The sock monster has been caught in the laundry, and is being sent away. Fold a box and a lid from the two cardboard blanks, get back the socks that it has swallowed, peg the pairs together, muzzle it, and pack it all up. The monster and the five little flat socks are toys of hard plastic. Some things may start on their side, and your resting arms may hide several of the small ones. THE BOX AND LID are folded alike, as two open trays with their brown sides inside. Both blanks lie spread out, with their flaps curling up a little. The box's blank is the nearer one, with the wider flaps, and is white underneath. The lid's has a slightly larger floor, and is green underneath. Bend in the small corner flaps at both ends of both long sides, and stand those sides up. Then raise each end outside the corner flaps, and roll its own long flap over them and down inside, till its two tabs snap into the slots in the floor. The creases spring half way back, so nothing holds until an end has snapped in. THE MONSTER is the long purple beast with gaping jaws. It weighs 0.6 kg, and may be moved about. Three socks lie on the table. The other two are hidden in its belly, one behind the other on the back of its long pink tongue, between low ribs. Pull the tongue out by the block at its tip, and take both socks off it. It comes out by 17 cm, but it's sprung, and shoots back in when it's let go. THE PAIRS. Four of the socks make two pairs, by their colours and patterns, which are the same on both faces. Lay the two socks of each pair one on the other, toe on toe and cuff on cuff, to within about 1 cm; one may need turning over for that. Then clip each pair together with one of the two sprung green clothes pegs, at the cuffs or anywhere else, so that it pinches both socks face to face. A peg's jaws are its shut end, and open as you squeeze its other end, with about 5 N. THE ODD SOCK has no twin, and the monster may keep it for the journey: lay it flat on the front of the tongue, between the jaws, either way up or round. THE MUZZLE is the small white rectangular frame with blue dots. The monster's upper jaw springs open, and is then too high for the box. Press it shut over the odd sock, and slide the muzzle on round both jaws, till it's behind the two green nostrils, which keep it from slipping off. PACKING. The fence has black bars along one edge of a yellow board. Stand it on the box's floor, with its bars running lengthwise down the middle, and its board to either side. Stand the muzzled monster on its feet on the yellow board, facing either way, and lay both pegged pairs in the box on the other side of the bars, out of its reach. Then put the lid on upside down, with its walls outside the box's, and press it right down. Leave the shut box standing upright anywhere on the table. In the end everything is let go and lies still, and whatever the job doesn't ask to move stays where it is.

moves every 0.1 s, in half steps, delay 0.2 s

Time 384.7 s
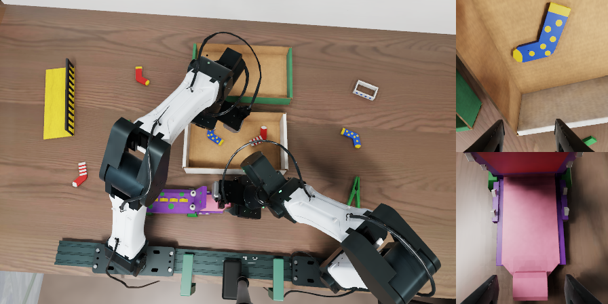C572 R502723288440580501504502600045 L485707344483598511471505404036

R506470500 L465484542511448481500
R501456508506498506500 L467484546513446479500
R501428516509498507500 L465490546511446479500
R503408518511498509500 L465494544511446481500
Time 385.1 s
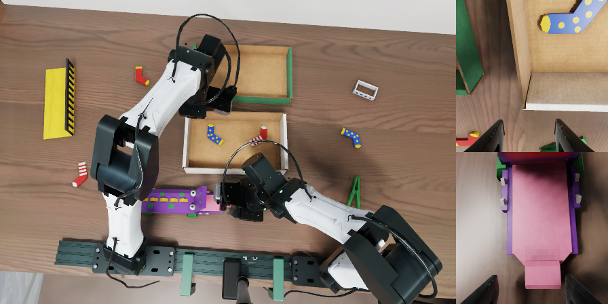C572 R504723286443582498504506600045 L477705350487598511497511401036

R519410537511510509500 L467500542509450481500
R534422554511518509500 L469506540507452484500
R535446550507518508500 L478512532503462486500
R542456551506522506508 L480516531503462486500
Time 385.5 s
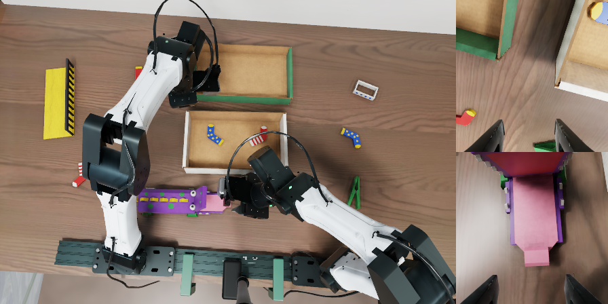C572 R507713288443582500509506599045 L470702356491598515523517404036

R546460555504526504508 L478524532501462486500
R544460555506524504505 L478526530501464488500
R546462561506528504505 L474526532501462488500
R554464563506530502505 L474526532501462486500
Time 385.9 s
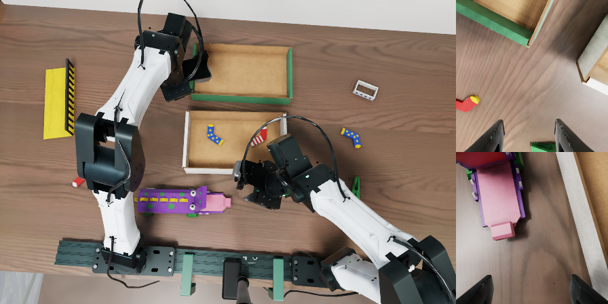C572 R516710296445583507524508597053 L466701361494598518541519411036

R550466559504530502500 L476526532501464488500
R554468561504532502505 L472526532501462486500
R558472562502534500505 L472526534501462486500
R556478556502532498500 L476524532501464486500
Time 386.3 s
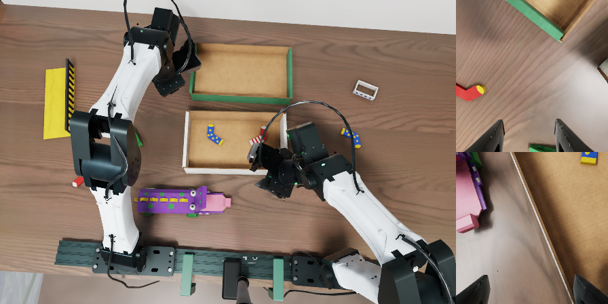C572 R524707304447583515540508591059 L461701365495598520557519420036

R556484558500532498505 L474526532501462488500
R562488558498534496505 L474526534501462486500
R558488554498532496500 L476528532501464488500
R560488556500534496500 L472530534501462486500
